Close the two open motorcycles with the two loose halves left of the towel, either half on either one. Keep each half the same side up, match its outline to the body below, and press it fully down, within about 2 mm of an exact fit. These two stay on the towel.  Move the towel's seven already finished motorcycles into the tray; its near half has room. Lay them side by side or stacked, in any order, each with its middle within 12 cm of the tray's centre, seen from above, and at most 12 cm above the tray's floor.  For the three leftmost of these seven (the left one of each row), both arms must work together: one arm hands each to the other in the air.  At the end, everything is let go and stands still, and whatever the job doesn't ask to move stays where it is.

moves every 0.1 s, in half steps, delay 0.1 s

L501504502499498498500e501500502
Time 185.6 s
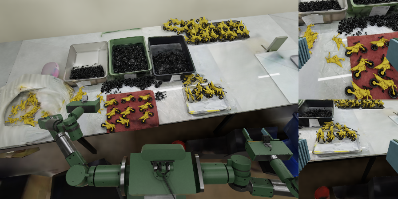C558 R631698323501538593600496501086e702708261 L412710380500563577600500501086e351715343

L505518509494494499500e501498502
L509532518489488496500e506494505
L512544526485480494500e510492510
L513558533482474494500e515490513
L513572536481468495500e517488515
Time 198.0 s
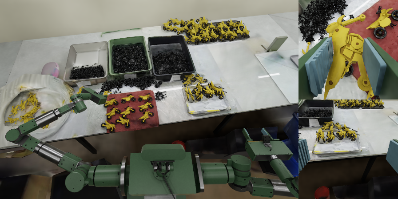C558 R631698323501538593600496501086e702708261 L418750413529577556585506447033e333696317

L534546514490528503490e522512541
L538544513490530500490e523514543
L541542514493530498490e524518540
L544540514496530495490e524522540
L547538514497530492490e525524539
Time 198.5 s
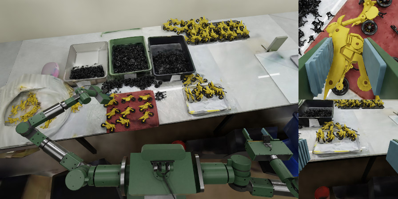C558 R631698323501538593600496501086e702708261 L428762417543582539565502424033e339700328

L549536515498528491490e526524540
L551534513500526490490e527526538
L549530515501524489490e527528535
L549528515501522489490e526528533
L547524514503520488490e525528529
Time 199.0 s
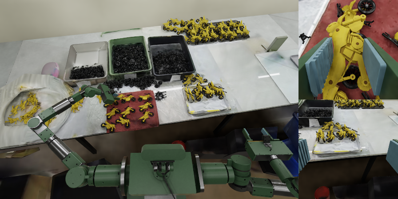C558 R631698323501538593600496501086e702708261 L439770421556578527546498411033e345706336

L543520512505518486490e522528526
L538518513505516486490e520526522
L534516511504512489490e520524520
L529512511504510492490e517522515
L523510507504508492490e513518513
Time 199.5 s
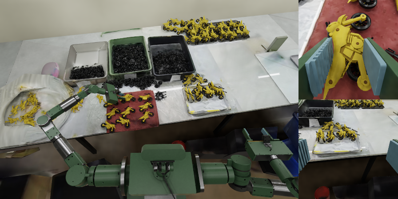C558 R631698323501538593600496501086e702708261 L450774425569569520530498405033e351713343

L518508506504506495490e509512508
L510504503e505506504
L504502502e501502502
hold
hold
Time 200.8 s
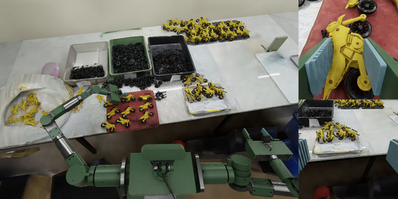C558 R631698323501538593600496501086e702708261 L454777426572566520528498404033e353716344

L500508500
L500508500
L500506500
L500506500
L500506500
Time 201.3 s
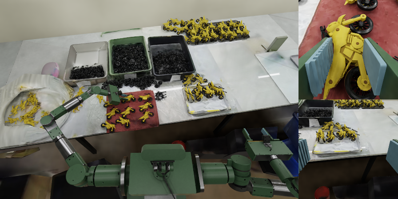C558 R631698323501538593600496501086e702708261 L454779425572566520528498404033e353717344

L500504500
L500504500
L500506500
L500506500
L500506500
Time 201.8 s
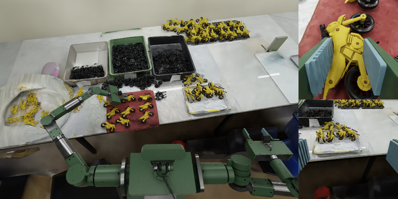C558 R631698323501538593600496501086e702708261 L455780425572566520528498404033e353718344

L500506500
L500506500
L500504500
L498504501
hold
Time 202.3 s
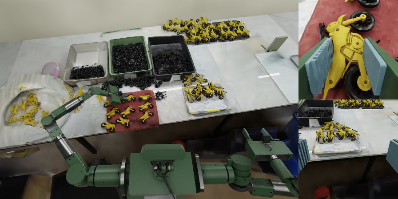C558 R631698323501538593600496501086e702708261 L455780426573566520528498404033e353718345

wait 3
L500500500
hold
L499500498499500498514
L499500498499500498509
L499502498500500500505
hold
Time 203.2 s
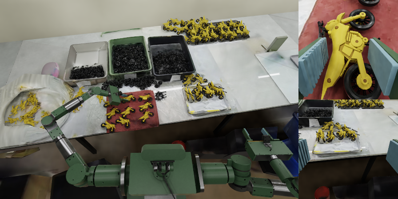C558 R631698323501538593600496501086e702708261 L455781425573566520528498404044e353718344

hold
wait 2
L492478499
L484456495
L484456499500482500505
L487466503500466500505
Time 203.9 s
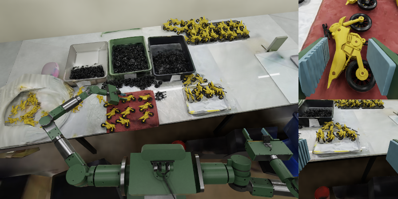C558 R631698323501538593600496501086e702708261 L452776425572566521531498405043e351715343

L487468503503462500500
L488468504503462500500
L489464506503464500500
L488464504504464502500
L490464503504464502500
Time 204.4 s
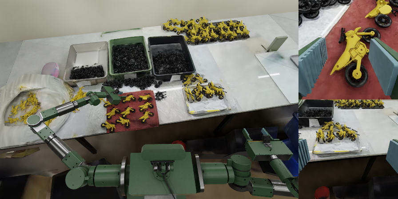C558 R631698323501538593600496501086e702708261 L449769426560566545562496422047e347701337

L491464502504464502500
L491466502502464503500
L491468502501464502500
L488472501501462502500
L490472500501462502500
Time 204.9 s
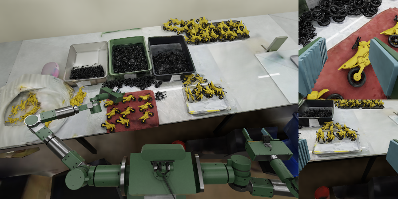C558 R631698323501538593600496501086e702708261 L446760427540566564586497449047e346699336

L496484501501480502500
L502496499
hold
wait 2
L494504502499496498500e500502500
L474518505496486501500e501502502
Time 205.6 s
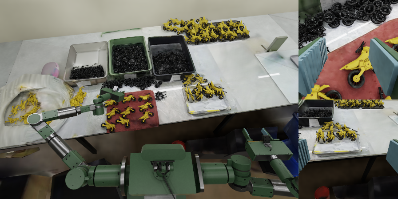C558 R631698323501538593600496501086e702708261 L445756427531566569591498460047e348699339

L449534509491472502500e504502505
L426544512490460503500e505500506
L409548510491452505500e506500508
L398546506494446505500e507502509
L393540502498444504500e507502509
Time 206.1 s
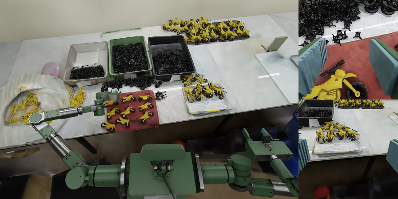C558 R631698323501538593600496501086e702708261 L430766429510571570599497488047e349700340

L394532501504446505500e507500509
L402520498506450505500e509500508
L419510494508458504500e506502508
L439506494508468504500e505502506
L464504495505482504500e504502505
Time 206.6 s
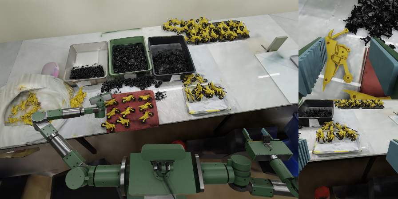C558 R631698323501538593600496501086e702708261 L402773429472568568592499538047e351700342

L487500500501494502500e501500502
hold
hold
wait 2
L500512497
L502524496
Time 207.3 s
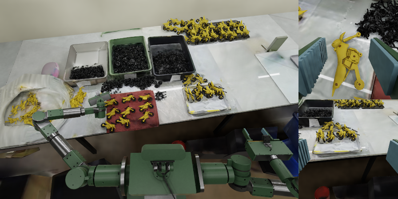C558 R631698323501538593600496501086e702708261 L398773429468567567590500543047e351700342

L501528494
L500528497
L502530499
L502530499
L500530500
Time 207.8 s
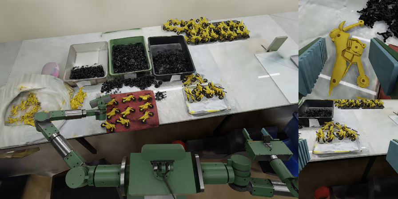C558 R631698323501538593600496501086e702708261 L399780428468567567590500543047e352704343

L500520500
L500508500500500500460
L500502500500500500460
L500500500500500500466
L500500500500500500466
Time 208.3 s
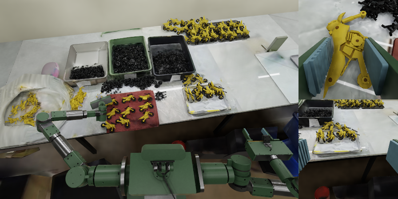C558 R631698323501538593600496501086e702708261 L398784428468567567590500543035e352706344

L500500500500500500466
L500464500
L500430500
L507434502502516499490
L510456503502532499490
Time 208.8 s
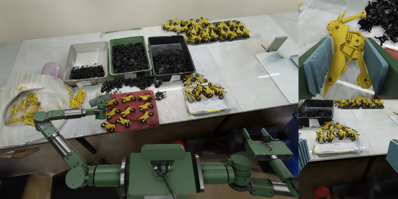C558 R631698323501538593600496501086e702708261 L399775428469567568591500541035e351702342

L507466499500538500490
L508464501500538500490
L508464501502536499490
L508464501500536497490
L510464500499538498490
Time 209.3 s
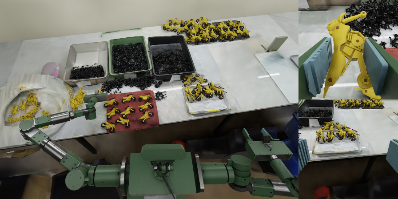C558 R631698323501538593600496501086e702708261 L402766428494567574600501507035e339699328

L510462500502538499490
L508462501502536499490
L508462501502536499490
L511462501500536497490
L510462503500536497490
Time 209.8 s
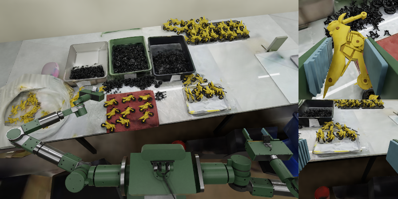C558 R631698323501538593600496501086e702708261 L406757428521567571596501470034e333696316

L511460501500536497490
L510460500499536498490
L506474501499520498490
L504490502
hold
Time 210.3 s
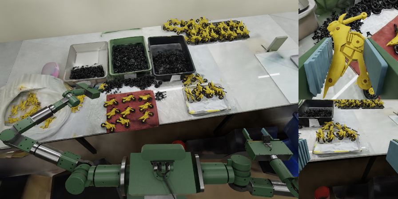C558 R631698323501538593600496501086e702708261 L408749428539567563584500446034e333689313

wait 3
L501502502e501500502
L508506507501504504490e507498512
L515514513499510508490e515496526
L526522518497516512490e525492542
L540528522495520514490e532494554
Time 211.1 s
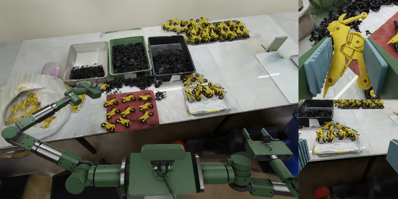C558 R631698323501538593600496501086e702708261 L410751429540569561582503443034e334688316

L554534524495526514490e540496565
L571540523496530511490e548502572
L589542520495532509490e555508577
L607546513495536506490e563516580
L622548507495540504490e568526581
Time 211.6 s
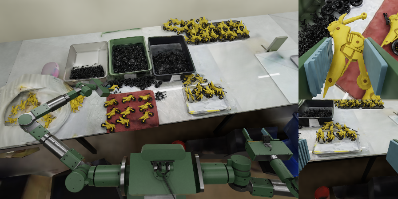C558 R631698323501538593600496501086e702708261 L428761436546576546562510422034e347689335

L633546498496540498490e571534579
L641542492495540494490e574540572
L642540483495540491490e574544566
L638536476497536487490e570548557
L629530473499532486490e564548546
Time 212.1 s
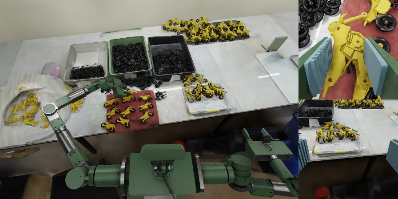C558 R631698323501538593600496501086e702708261 L460770434561575526532507406034e364697352

L615522471499528486490e558544539
L596514473497522487490e548536529
L570510479500516490490e536528520
L540506486501510494490e520518510
L515504496e508508504
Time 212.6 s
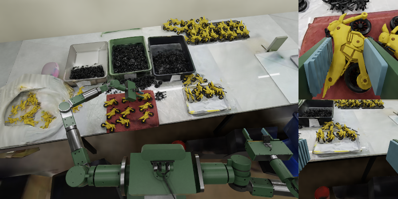C558 R631698323501538593600496501086e702708261 L488775427574567510509504401034e378707361

hold
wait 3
L500504503500498500490
L498508504
L498512504499498498490
L500510503
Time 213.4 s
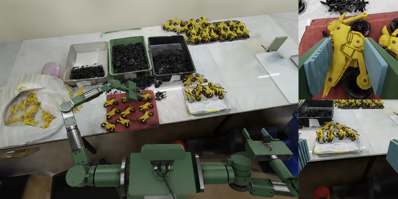C558 R631698323501538593600496501086e702708261 L489776428574566509509504400034e379708362

L500510503
L501510502
L500508500
L500506500
L500506500
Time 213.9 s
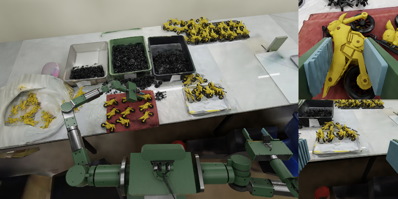C558 R631698323501538593600496501086e702708261 L489779428574566509509504400034e379710362

L500506500
L500506500
L500506500
L500504500
L500506500
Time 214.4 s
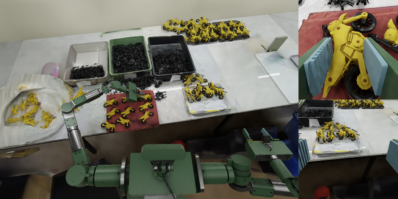C558 R631698323501538593600496501086e702708261 L489780428575566510510504401034e379711362

L500506500
L500506500
L500504500
L500506500
L500506500
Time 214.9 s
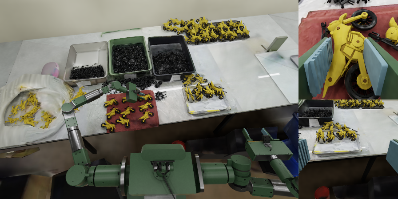C558 R631698323501538593600496501086e702708261 L489781428575566510510504401034e379712362

L500506500
L500504500
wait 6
L498500501
L500498500
L499500498498500501514
L499502498498500501509
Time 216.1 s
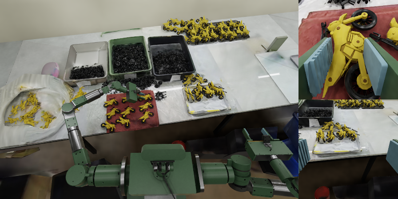C558 R631698323501538593600496501086e702708261 L489781429575565510510504401034e380712362

L500502500500500500505
hold
hold
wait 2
L492478499
L482456496
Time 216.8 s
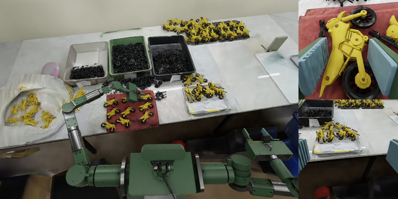C558 R631698323501538593600496501086e702708261 L489781428575566509509503400044e379711362

L464438495500498500523
L448430492500496500523
L465456497501496502510
L490486500
hold
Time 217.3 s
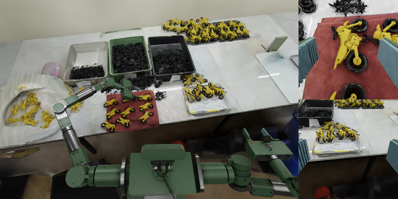C558 R631698323501538593600496501086e702708261 L481768427574566511512504401066e372704358

hold
hold
L468504502500500503500e485500491
L388512499500500513500e446490466
L297522486500500523500e406480434
L245524465497498525500e385478407
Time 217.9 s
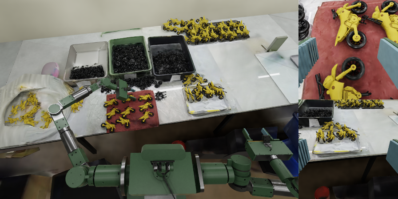C558 R631698323501538593600496501086e702708261 L465771426569571510511504401066e365702353

L245522443493496523500e386486396
L288518432491496517500e407494403
L367512449493498511500e444500435
L448504479e479500473
L492498496
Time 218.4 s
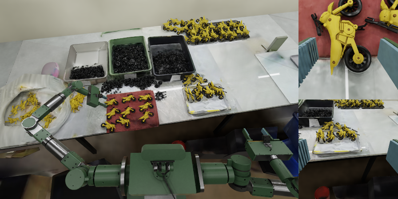C558 R631698323501538593600496501086e702708261 L414776413556582507512500401066e343700333

hold
hold
hold
L505512496
L508522494
L505518496
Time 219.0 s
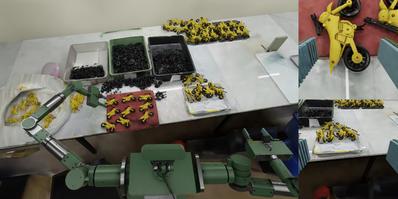C558 R631698323501538593600496501086e702708261 L415777413556582507512500401066e343700333

L502520499
L500526500
L499528498
L500516500500500500460
L500506500500500500460
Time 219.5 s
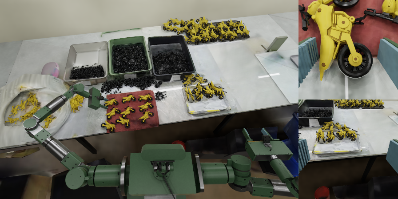C558 R631698323501538593600496501086e702708261 L416783412557582507512500401061e343702333

L500500500500500500460
L500500500500500500460
L500500500500500500460
L500466500
L500430500
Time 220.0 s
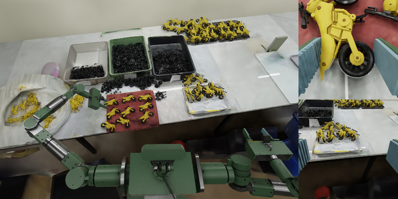C558 R631698323501538593600496501086e702708261 L415782412556582506511500401055e343702333

L529414498
L555416493
L565416490502498499490
L565418490
L567418491
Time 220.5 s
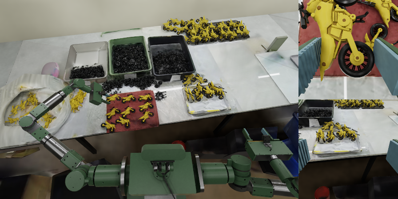C558 R631698323501538593600496501086e702708261 L424764411556582507513500401055e344693333

L567416491
L565416490501500502490
L565418490
L567418491500498500490
L567418491
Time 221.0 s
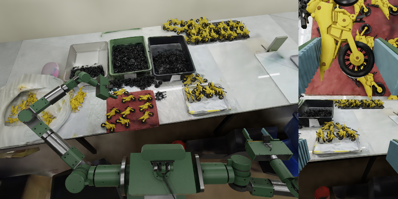C558 R631698323501538593600496501086e702708261 L443740408556582509514500401055e351680335

L538450493
L510486497
hold
hold
hold
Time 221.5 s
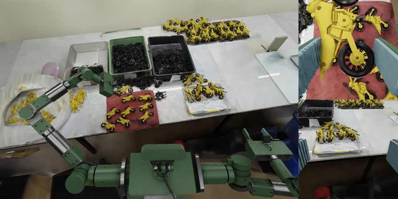C558 R631698323501538593600496501086e702707260 L450732407557582509514500401055e355674337

R499498498e500496497
R496490498496498498500e497482487
R492478496490498497500e493464475
R484464495488496497500e489440466
R476452498486494495500e483422462
R468442507484494495500e473402462
R459432519479492493500e463380468
